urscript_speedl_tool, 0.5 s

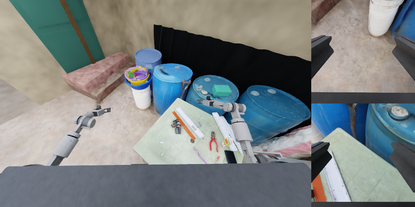R 446 735 639, -1 67 74, 100 -2 2, 74. L -488 781 578, 0 67 74, 100 -2 3, 74. Base. Camera 1014, 0 77 64, 100 1 0

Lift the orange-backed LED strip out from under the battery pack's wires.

speedl(in_tool([-0.053, -0.001, 0.047, 0.00, 0.00, 0.00]), a=5) # right
rq_move(0) # right
speedl(in_tool([-0.051, -0.002, 0.046, 0.00, 0.00, 0.00]), a=5) # left
rq_move(0) # left
set_base([0.000, 0.000, 0.000])
